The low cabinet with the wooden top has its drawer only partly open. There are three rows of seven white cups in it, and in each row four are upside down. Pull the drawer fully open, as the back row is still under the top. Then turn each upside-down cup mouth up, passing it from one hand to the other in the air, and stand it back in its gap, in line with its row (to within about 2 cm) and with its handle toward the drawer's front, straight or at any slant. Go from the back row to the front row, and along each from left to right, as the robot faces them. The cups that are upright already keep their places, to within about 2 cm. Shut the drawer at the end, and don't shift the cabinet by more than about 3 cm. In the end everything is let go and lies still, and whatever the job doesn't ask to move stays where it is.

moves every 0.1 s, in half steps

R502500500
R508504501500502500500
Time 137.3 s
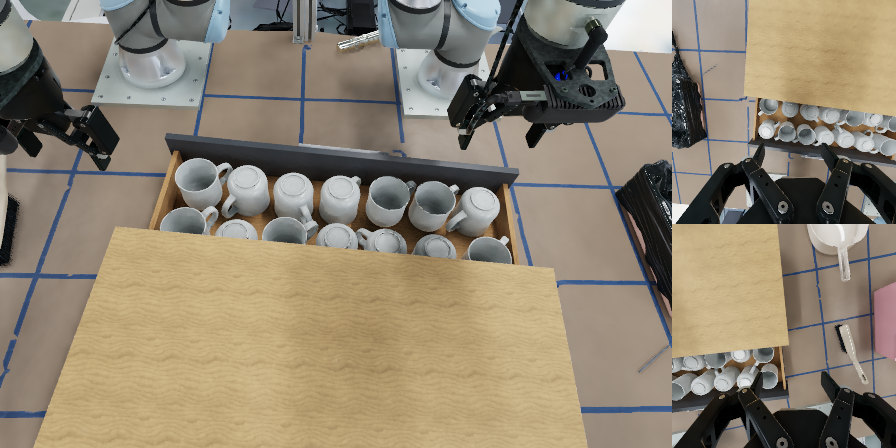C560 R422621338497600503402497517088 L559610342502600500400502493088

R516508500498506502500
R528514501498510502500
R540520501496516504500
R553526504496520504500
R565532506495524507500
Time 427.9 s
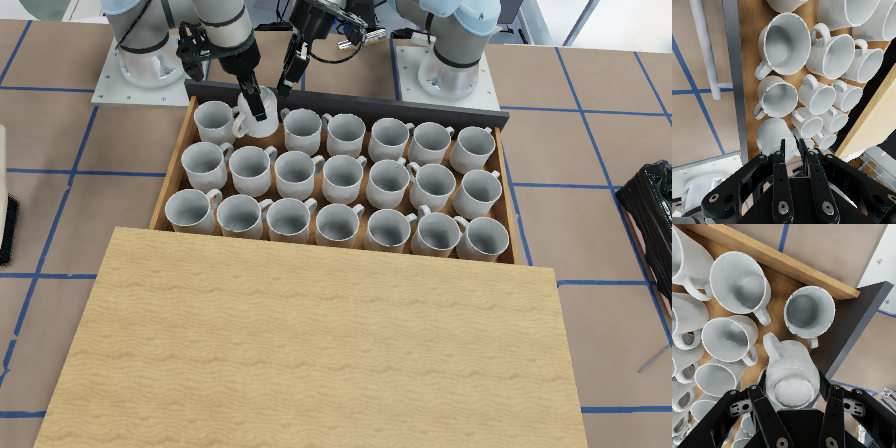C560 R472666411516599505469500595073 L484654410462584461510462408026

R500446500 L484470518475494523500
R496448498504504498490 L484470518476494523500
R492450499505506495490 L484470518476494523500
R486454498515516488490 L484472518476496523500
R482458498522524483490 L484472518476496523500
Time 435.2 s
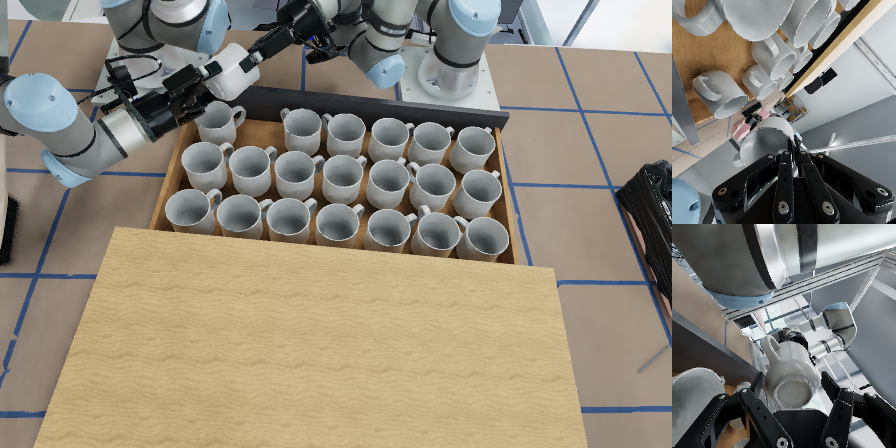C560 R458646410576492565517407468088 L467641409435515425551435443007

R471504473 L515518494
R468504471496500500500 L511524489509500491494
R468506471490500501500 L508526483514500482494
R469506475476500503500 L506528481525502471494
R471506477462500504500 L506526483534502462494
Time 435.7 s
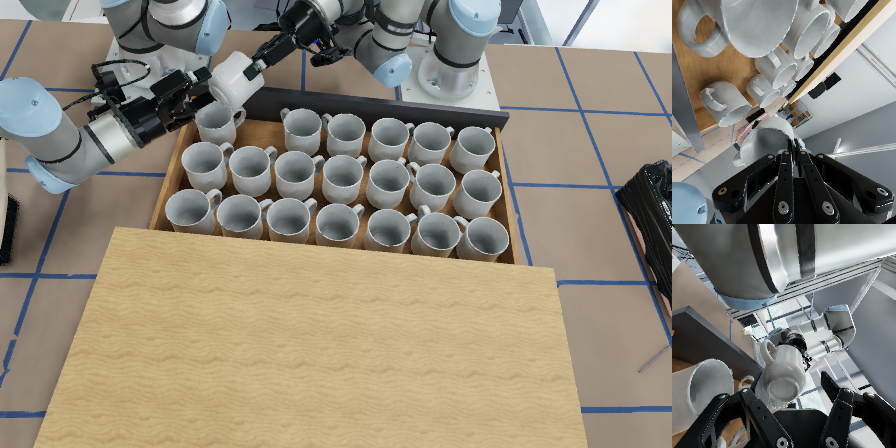C560 R454646407576494565517406472087 L468644407436523426546435440007

R471506479450498506500 L506524483539502457494
R472506481440498507500 L508524485543504453494
R474506483436496507500 L509522489545504450494
R474506487432494508500 L507520489545504450494
R475506489432492508500 L507516491545506450494
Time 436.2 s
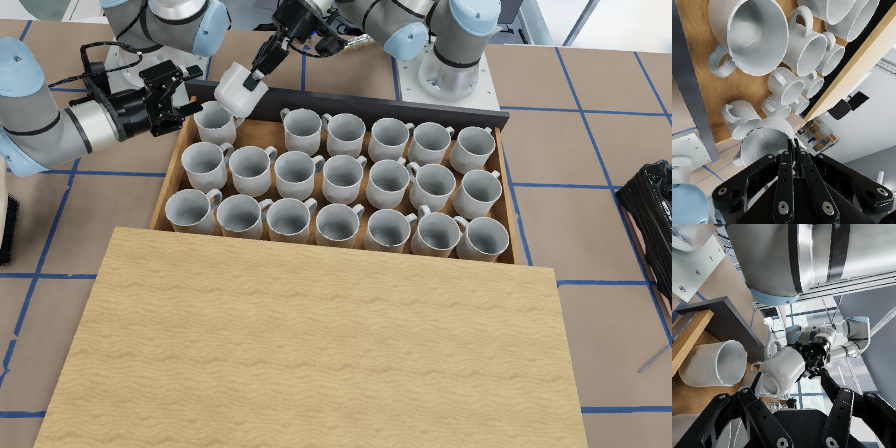C560 R450647404575517564520402501087 L468649405445553436529441425007

R477506491432488508500 L507514493547506450494
R477506493433486510500 L507512493547506450494
R479504494435484510500 L509510495547506452494
R479504496435482510500 L510510497547508452494
R481504496435480512500 L510508497547508452494
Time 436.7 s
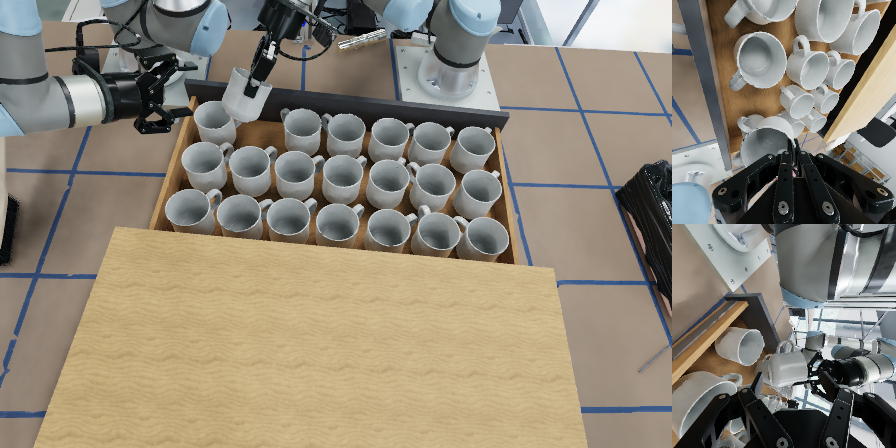C560 R446648403569542559523410536087 L469652403460580454513455411007

R484504498437476511500 L508506497547508452494
R484504498437474513500 L508506497547508452494
R486504498439472513500 L506504499549508454494
R486504498439472513500 L506506499549510454494
R486504498439470515500 L506504499549510456494
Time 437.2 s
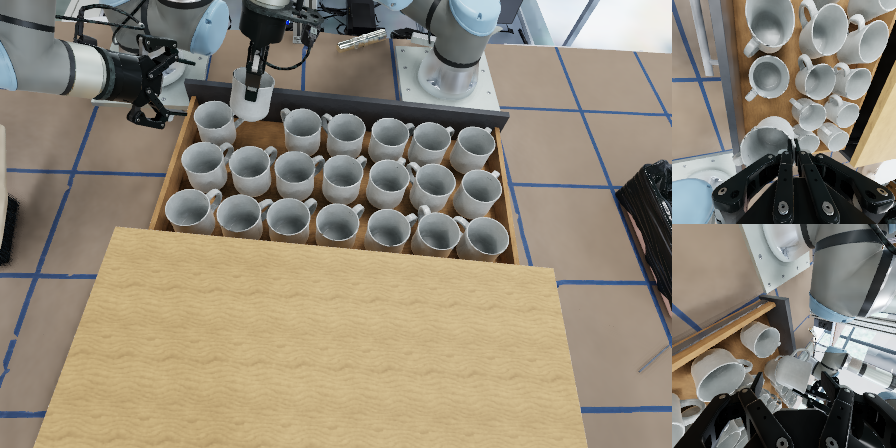C560 R444648403558564550522428566087 L470653403481596478500478403007

R488502497442468517500 L506504499547510456494
R488502497444466519500 L506504499540508463494
R488502497444464519500 L504504498533506470494
R488502497446462520500 L504504498522504481494
R488502497448462520500 L502504496513502488494
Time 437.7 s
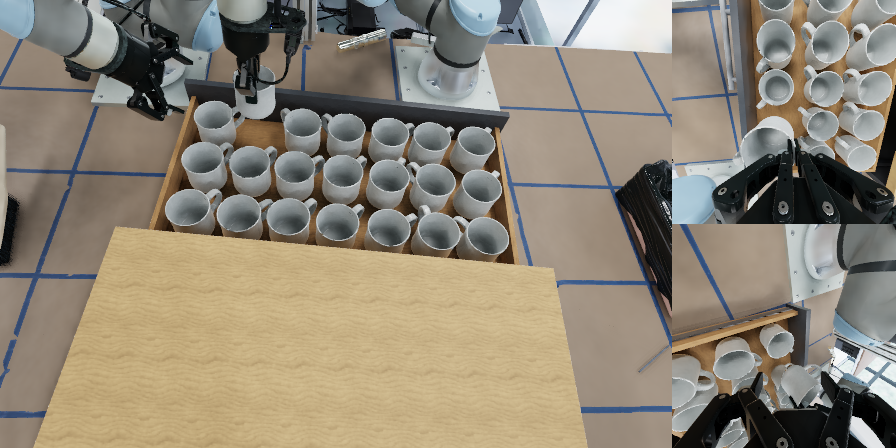C560 R442649403545581539515451586087 L471654403498600497494497400007

R492502497460470517500 L502504496507502495494
R492502497464470516500 L502504496
R492502497464468518500 L500504496
R492500499470474516500 L500502496
R492500499468470518500 L500502496
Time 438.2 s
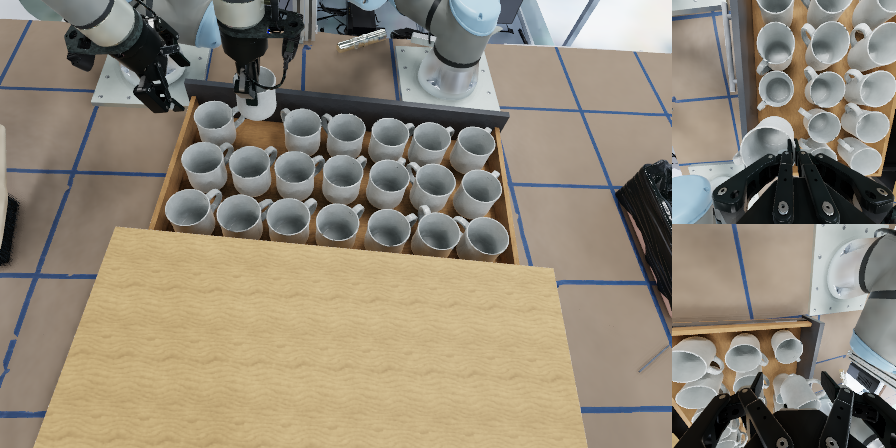C560 R441649403530592526502472596087 L471655402500600500493500400007

R492500497468468520500 L499504494
R492500499474472517500 L500502496
R492502497472470519500 L499504494
R492502497472470521500 L499504494
R494502497476474519500 L500504496
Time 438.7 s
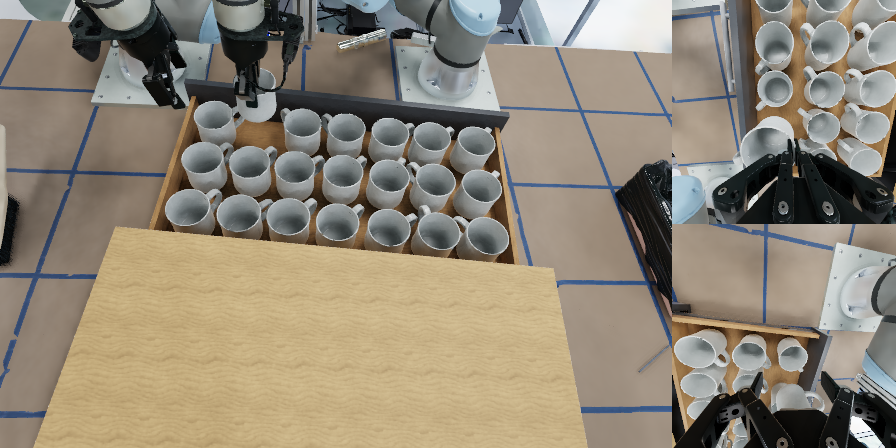C560 R440649402519597516490485598087 L471655402500600500493500400007

R494500499480478516500 L500502496
R492500499483482512500
R494500499489486509500
R496500498493492505500
R498500498496494502500
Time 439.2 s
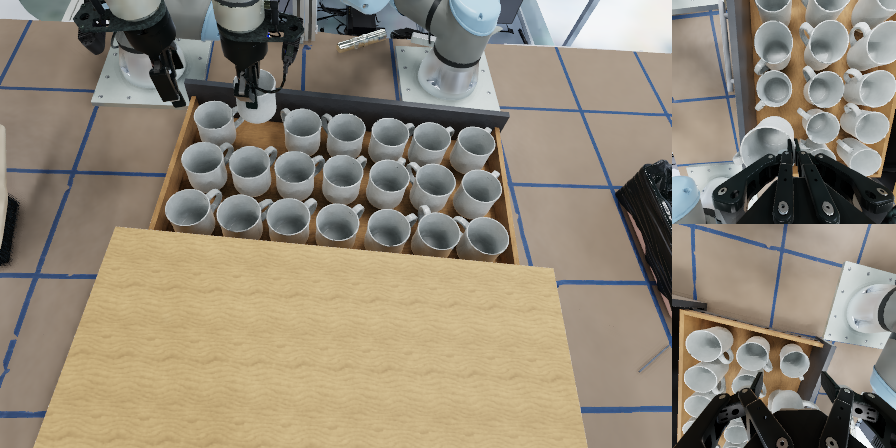C560 R439649402510599509481493598087 L471655401500600500493500400007

hold
hold
hold
hold
L500512502504496498494
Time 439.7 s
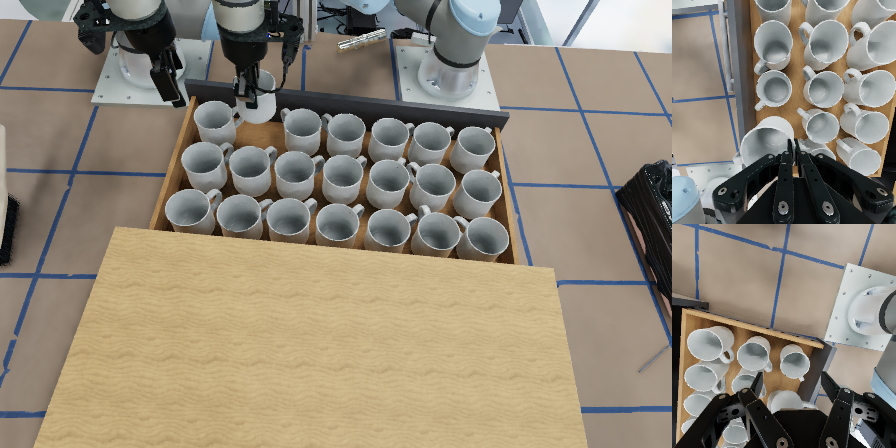C560 R439649402510599508479494598087 L471655401500600500493500400007

L502524504510492497494
L502534504510492497494
L500542502508492497494
L500546502504494498494
L500548500
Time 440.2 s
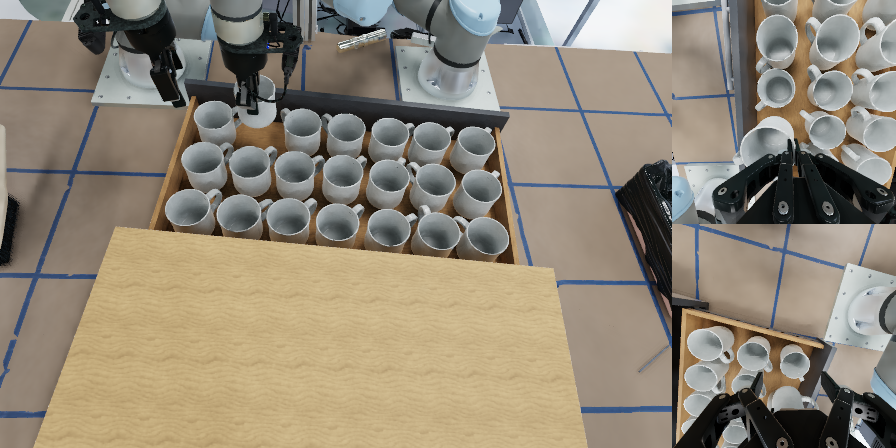C560 R439649402510599508479494598087 L471659401501600504496504400007

L500550502
L500550502
L502550502
L502550502
L502550502
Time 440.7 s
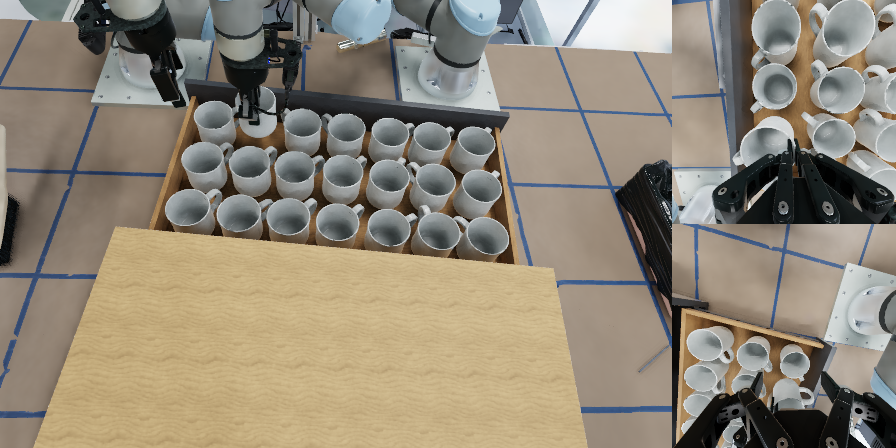C560 R439649402510599508479494598087 L471668401501600504497504400007

L500550502
L500550500
L500548500
L502546500
L502540502
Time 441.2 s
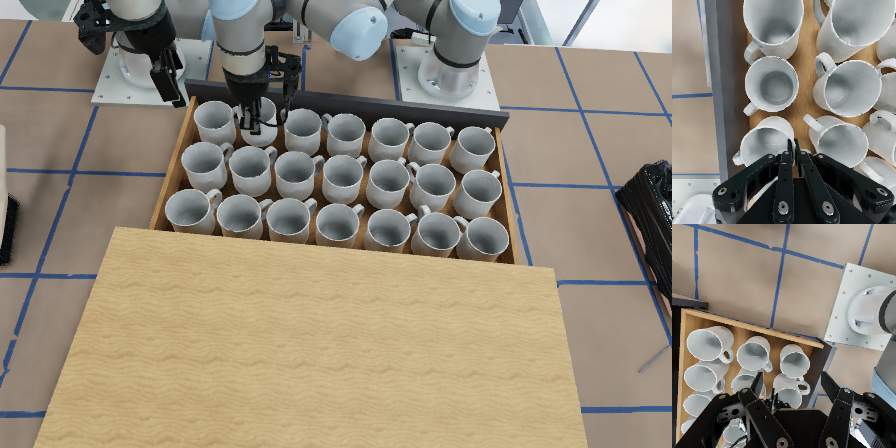C560 R439649402510599508479494598087 L471675401501600504497504400007

L502536502
L502528502
L502524500
L502516500
L502510500
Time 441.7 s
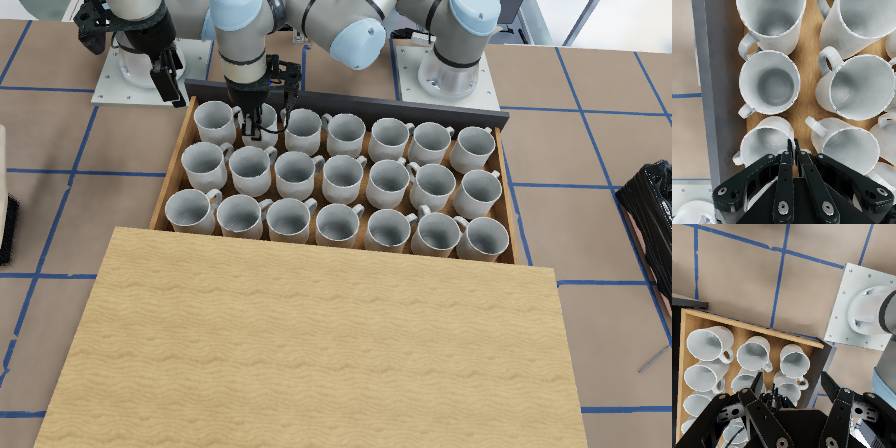C560 R439649402510599508479494598087 L471679401501600504497504400007

L502506500500500500514
L500504502500500500512
L500504502500500500512
L500502502500500500512
L500492502
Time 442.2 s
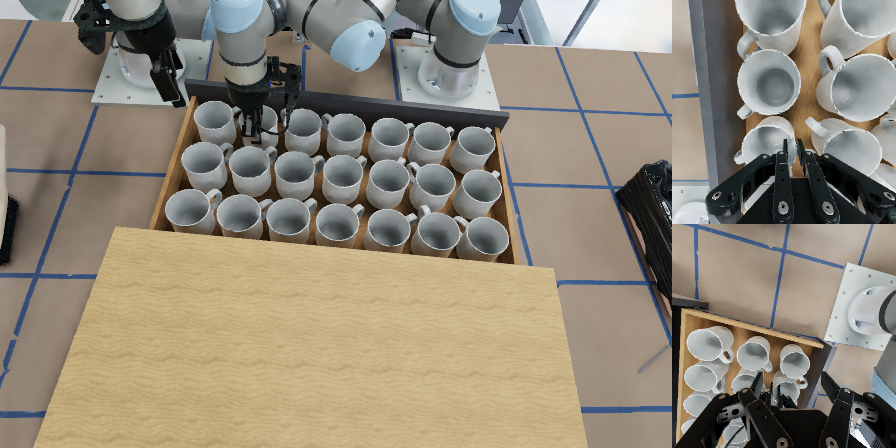C560 R439649402510599508479494598087 L471679401501600504497504400019

L500482500
L500470500
L498458500
L498450498
L498448498
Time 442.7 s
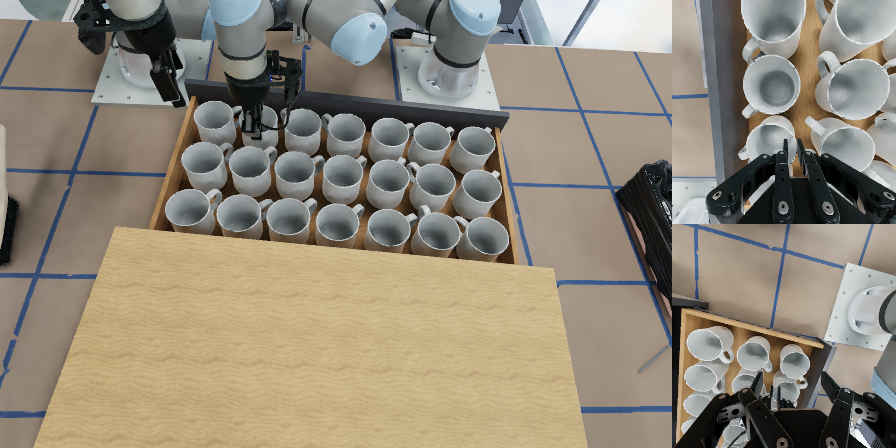C560 R439649402510599508479494598087 L471676402502600504497504400019

L498446498
L498448498
L498446498
L498446500
L498446500
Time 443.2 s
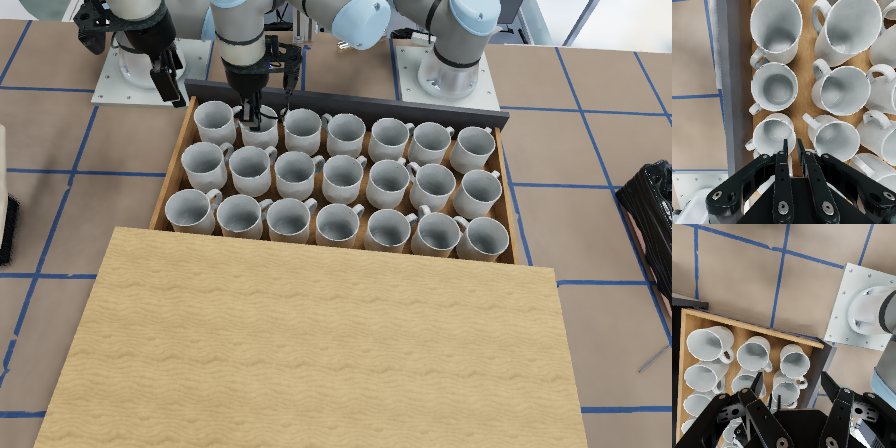C560 R439649402510599508479494598087 L471669402502600504497504400019

L498444500
L498444500
L498446498
L498458498
L498470498
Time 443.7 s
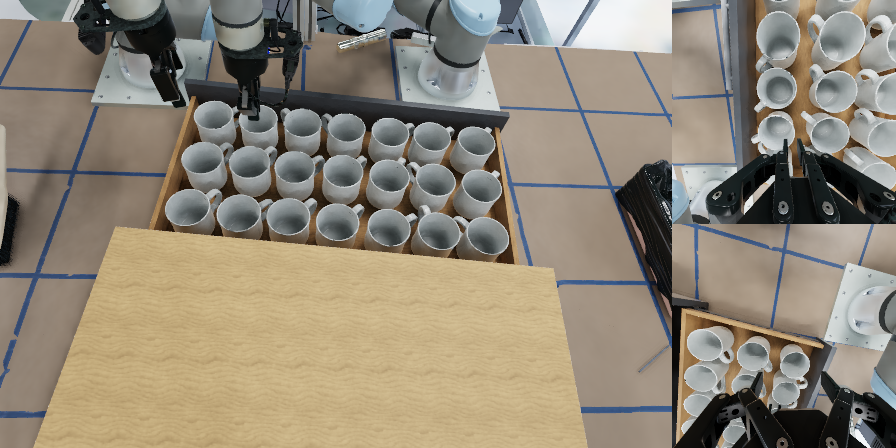C560 R439649402510599508479494598087 L471662402501600504497504400019

L498482500
L498488500
L500492500
hold
hold
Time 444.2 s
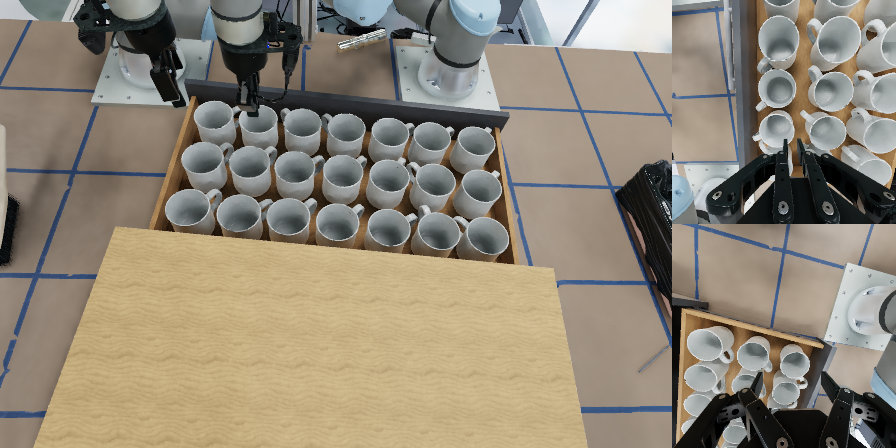C560 R439649402510599508479494598087 L471659402501600504497504400019

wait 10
L502500502500502500500
L507498505500508500500
L516496512500516500500
L528492519500526500500
L540488530500536502500
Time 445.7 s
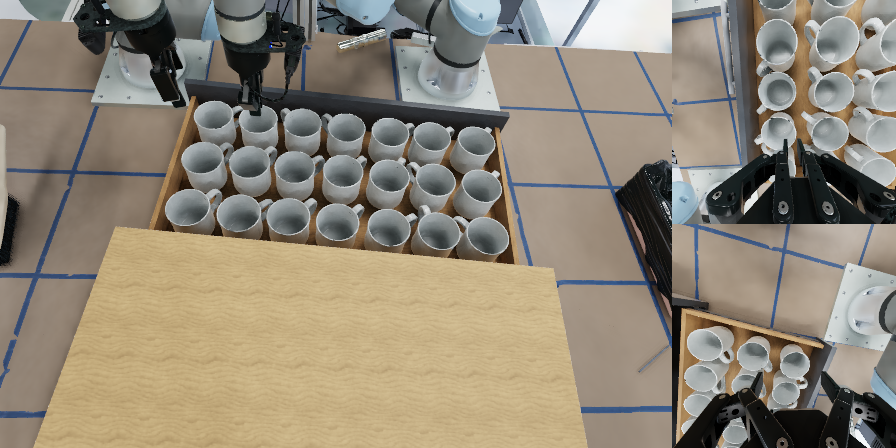C560 R439649402510599508479494598087 L473660403502600504491504400019

L553486538500544502500
L564484547498554502500
L573486554498562502500
L580488561498570504500
L586490566498576504500
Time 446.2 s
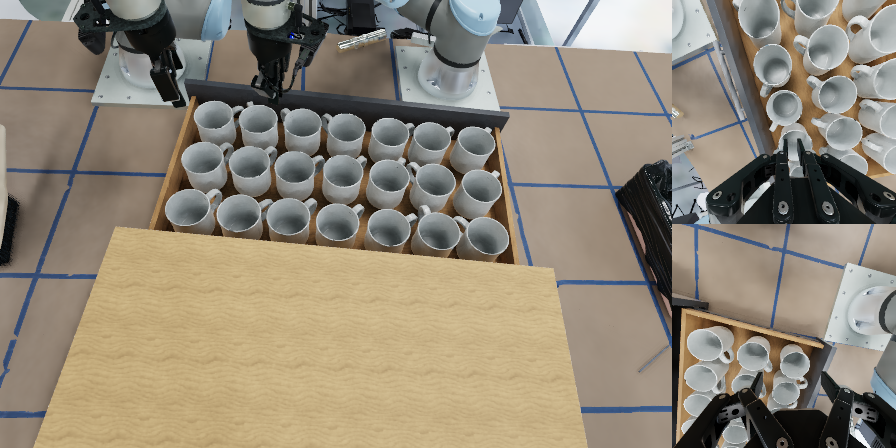C560 R439649402510599508479494598087 L481658409502600503467504406019

L591494572498582504500
L594500578498586502500
L596506581498588502500
L596512583498590502500
L596516581498590502500
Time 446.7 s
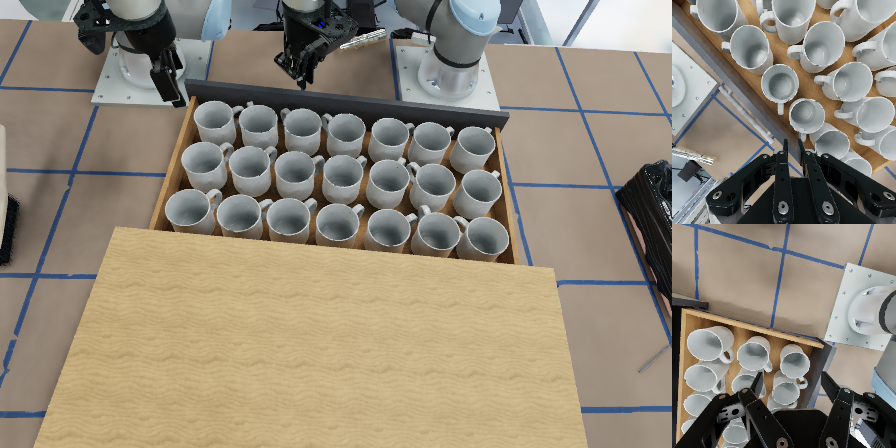C560 R439649402510599508479494598087 L497658421501600502427502432019

L594522582498588502500
L590526580498586502500
L583530577498584502500
L579534571498580502500
L570536566498574502500
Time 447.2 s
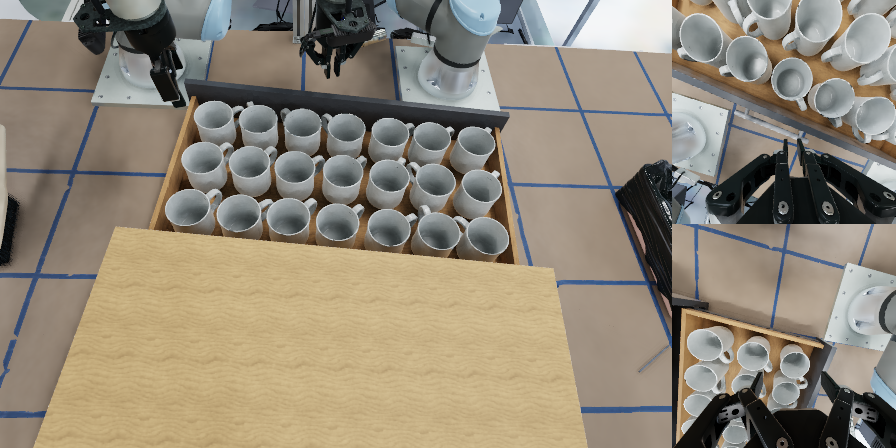C560 R439649402510599508479494598087 L510662433501600501404501471019

L564534561498568502500
L555532554498560502500
L546530545498550500500
L536524536498540500500
L525518525500530500500
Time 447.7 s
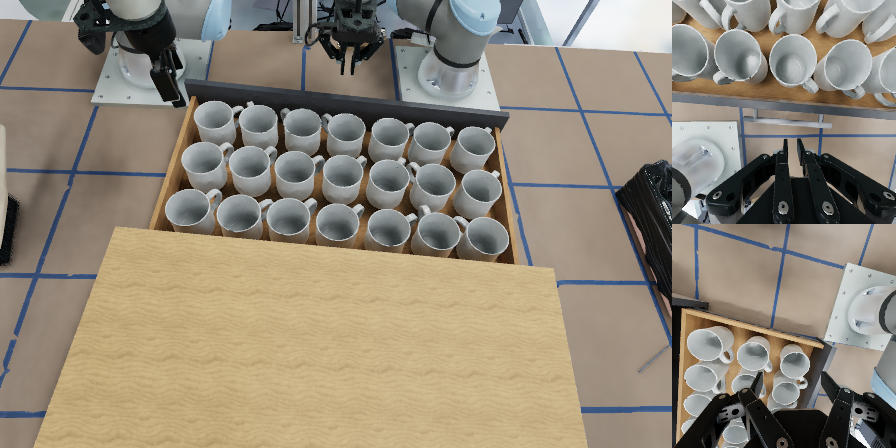C560 R439649402510599508479494598087 L518667441500600500400500500019

L516512516500518500500
L509506509500510500500
L505502505
hold
hold
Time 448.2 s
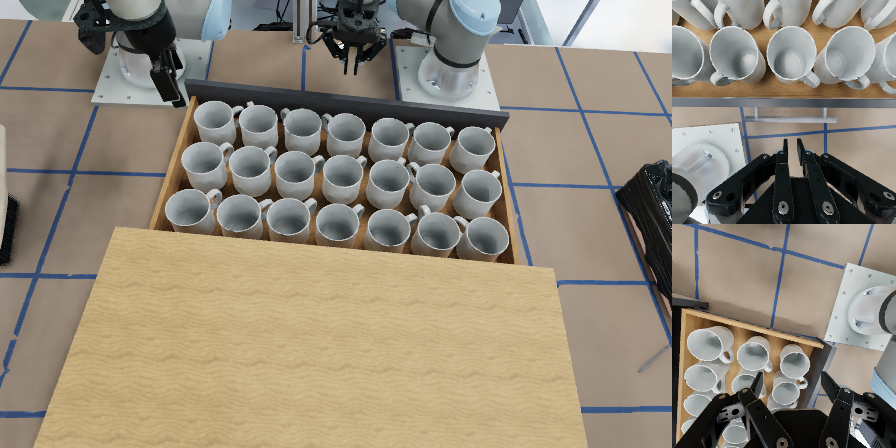C560 R439649402510599508479494598087 L520668442500600500400500506019

hold
hold
hold
L500512500500500500481
L500524500500500500481
L500536500500500500481
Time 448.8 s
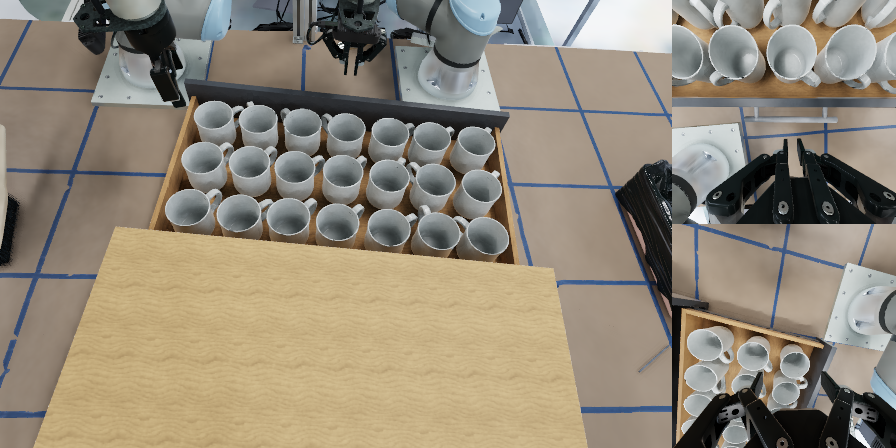C560 R439649402510599508479494598087 L520668443500600500400500506019

L500544500
L500546500500500500494
L500548500
L502550500
L502550500
